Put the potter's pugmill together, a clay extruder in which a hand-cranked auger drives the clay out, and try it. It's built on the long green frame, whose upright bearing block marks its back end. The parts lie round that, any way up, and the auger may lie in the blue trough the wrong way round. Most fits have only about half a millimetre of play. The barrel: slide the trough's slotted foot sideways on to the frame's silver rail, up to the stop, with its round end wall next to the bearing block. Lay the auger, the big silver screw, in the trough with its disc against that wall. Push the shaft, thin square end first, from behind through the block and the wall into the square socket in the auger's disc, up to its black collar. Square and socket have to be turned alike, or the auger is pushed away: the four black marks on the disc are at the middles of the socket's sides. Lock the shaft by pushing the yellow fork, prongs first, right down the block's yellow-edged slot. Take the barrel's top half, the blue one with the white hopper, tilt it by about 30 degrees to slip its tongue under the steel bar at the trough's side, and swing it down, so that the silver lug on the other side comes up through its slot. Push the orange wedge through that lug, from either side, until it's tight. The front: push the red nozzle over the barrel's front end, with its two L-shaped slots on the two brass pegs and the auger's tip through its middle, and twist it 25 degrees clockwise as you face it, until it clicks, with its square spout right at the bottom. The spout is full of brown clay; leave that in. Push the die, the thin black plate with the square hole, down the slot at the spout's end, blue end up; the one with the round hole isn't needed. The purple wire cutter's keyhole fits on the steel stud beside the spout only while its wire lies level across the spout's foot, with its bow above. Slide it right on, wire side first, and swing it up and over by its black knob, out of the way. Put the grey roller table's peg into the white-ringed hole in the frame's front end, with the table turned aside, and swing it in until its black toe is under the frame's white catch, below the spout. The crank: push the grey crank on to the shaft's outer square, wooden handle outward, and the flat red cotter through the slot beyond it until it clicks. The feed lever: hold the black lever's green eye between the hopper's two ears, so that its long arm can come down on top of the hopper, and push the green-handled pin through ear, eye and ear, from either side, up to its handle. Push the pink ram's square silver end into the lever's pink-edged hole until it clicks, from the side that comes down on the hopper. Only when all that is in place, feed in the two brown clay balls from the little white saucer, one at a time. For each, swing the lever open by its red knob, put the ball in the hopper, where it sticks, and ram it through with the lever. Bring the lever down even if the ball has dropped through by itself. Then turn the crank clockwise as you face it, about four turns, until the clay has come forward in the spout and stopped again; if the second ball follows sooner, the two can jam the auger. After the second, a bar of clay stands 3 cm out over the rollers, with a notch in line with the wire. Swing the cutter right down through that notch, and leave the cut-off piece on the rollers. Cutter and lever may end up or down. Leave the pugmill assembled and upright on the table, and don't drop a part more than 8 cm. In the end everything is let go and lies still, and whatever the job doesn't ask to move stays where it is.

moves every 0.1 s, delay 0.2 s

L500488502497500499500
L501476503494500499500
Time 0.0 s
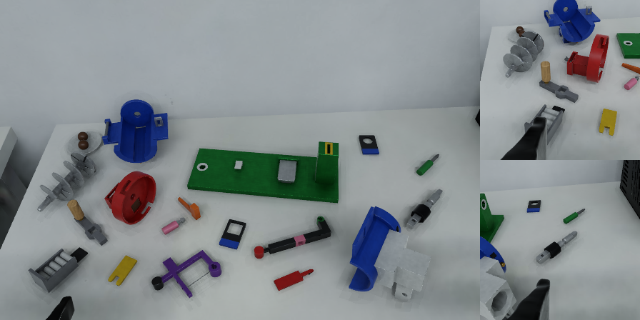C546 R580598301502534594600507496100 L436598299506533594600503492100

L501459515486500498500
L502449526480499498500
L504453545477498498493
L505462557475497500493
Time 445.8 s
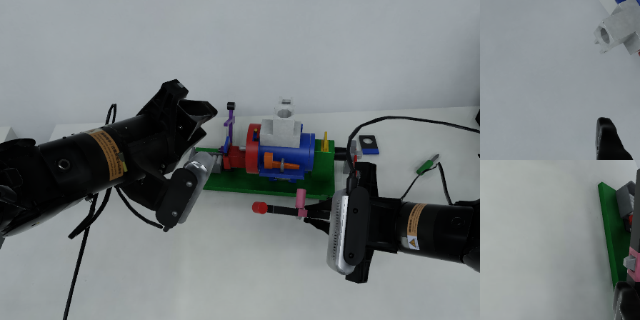C546 R517612334432551552515440579009 L487579346561533572452588501027

L521535476508526518500
L517534477510525516500
L515532477512525515500
L511529478512523513500
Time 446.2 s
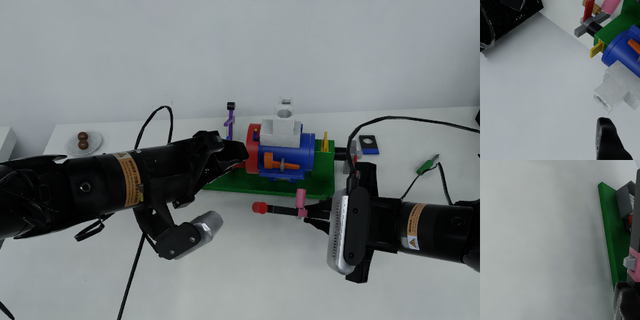C546 R517612334432551552515440579009 L496589338574540554440576525027

L508525480511521511500
L505520485508515509500
L502516489505511507500
L499512495502506504500
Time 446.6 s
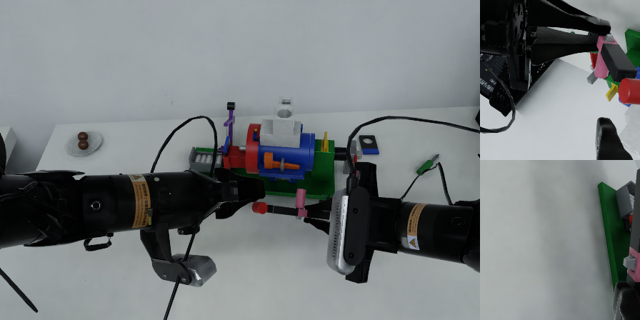C546 R517612334432551552515440579009 L500595331581543540441564550027

L498510498500503503500
L498508500
L497508501
L497507501
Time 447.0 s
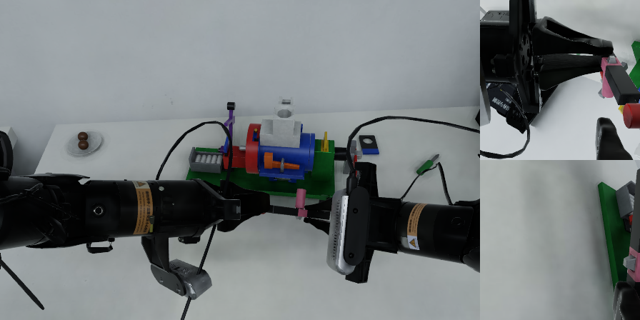C546 R517612334432551552515440579009 L501597328582544535444560557027

L497507501
L497506502
L497505502
L498503501
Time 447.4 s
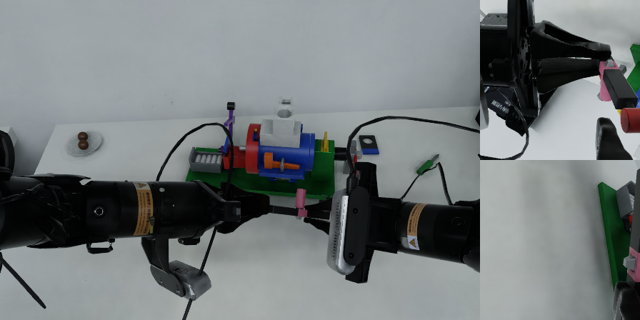C546 R517612334432551552515440579009 L501598328582545535443559557027

hold
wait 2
L506505502
L512508503
L512506504
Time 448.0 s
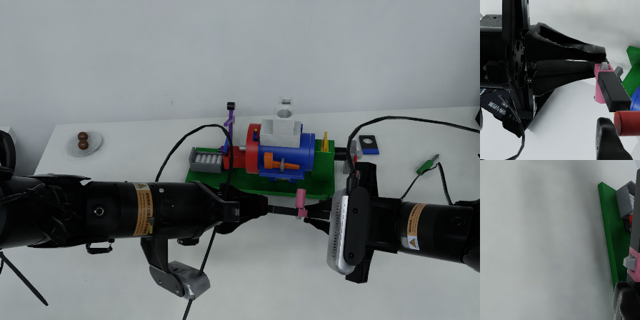C546 R517612334432551552515440579009 L501599328582546535443559556027

L514503506
L514499508
L514498508501499498500
L513498508501499498500
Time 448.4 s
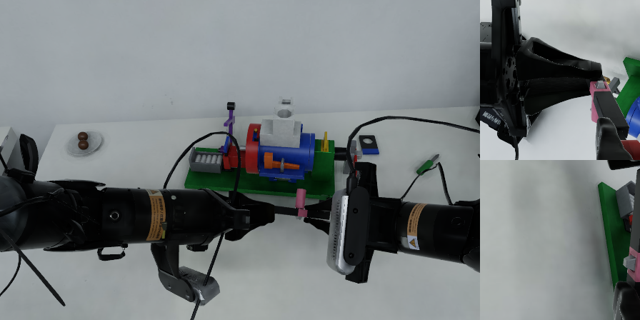C546 R517612334432551552515440579009 L503603329581548534442559556027

L510496507502499498500
L510496507
L510497506
L511497507
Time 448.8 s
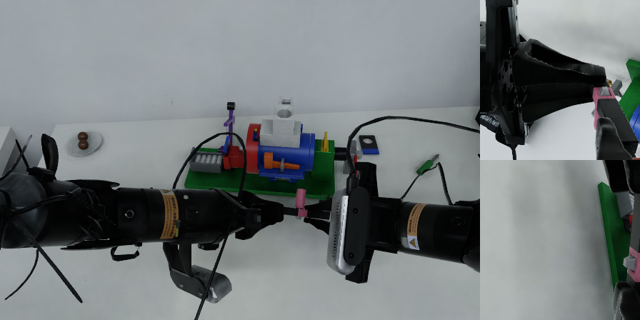C546 R517612334432551552515440579009 L506605330581548534441559556027

L510497506
L508495505
L506494504
L505494504
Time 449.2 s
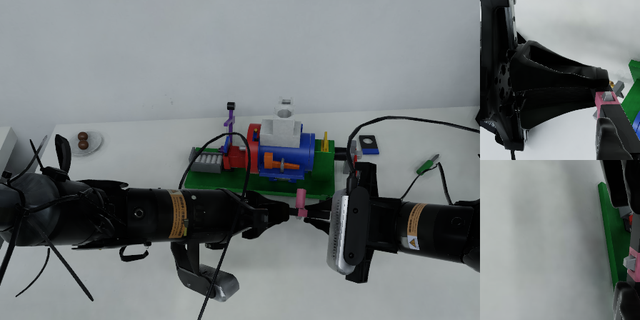C546 R517612334432551552515440579009 L508606331581548535441559556027

L505494504
L505494504
L504495503
L502497501
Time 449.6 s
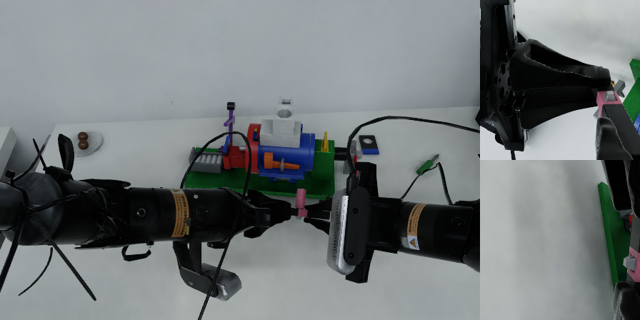C546 R517612334432551552515440579009 L508605331581547535442559556027

hold
hold
hold
L500499500500500500473
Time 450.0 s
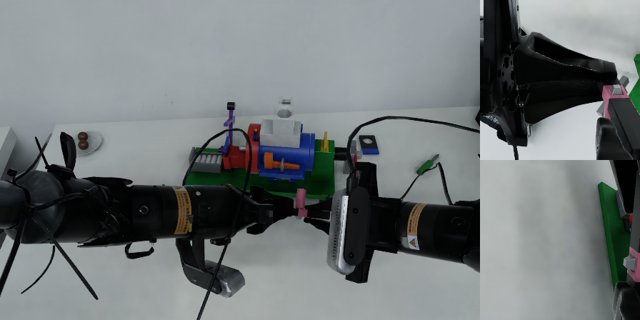C546 R517612334432551552515440579009 L509604332581546535442559556027

L500499500500500500473
L499500501499499500486
L498500501499499500487
L498500501499499500487
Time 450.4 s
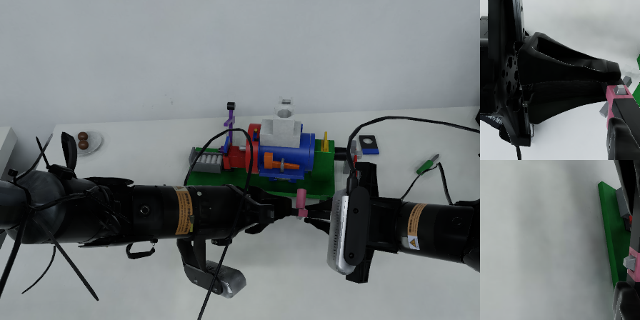C546 R517612334432551552515440579009 L510604331582546535443559557014

L498500501499499500487
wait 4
R499500500500500500515
R499500500500500500515
R500500500500500500512
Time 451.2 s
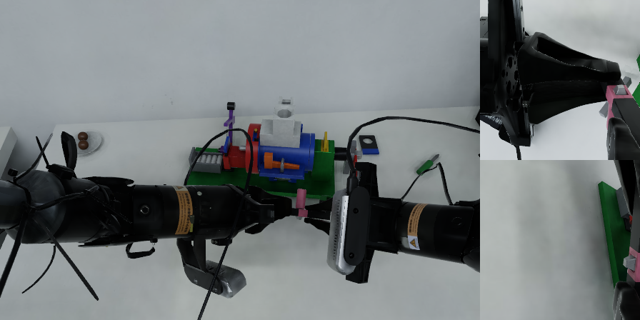C546 R517612334432551552515440579010 L510604331582546535442559556014

L501499499
L502498498502502499490
L502498498502502499490
L502498498
